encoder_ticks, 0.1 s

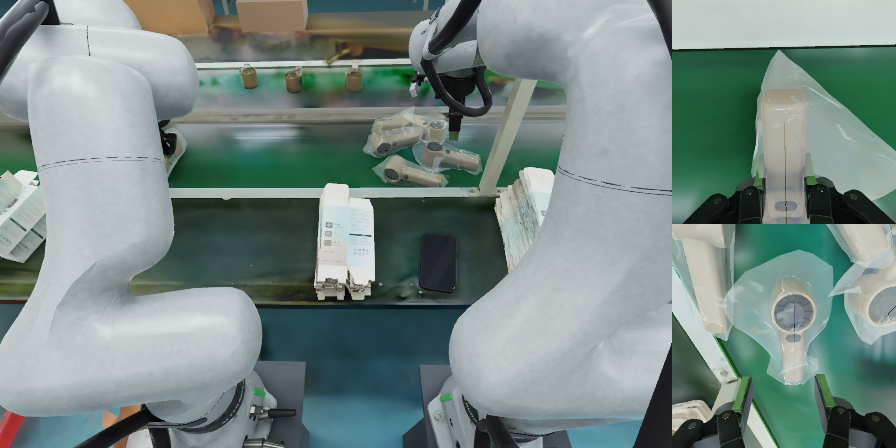R joints 3 30 -4 -101 -8 127 -70, 646 -268 113, -6 -14 -99, 97 -24 -3, 54. L joints 11 49 20 -88 -24 135 -138, 639 552 18, 5 0 -100, -1 100 0, 27. Camera -110 5 717, 59 4 -80, 3 -100 -3
2082,2391,1999,900,1963,3496,1248,54,2168,2610,2275,1050,1780,3588,474,27

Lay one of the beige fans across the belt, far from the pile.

2079,2443,2002,969,1965,3464,1232,53,2180,2631,2266,1077,1770,3599,481,51
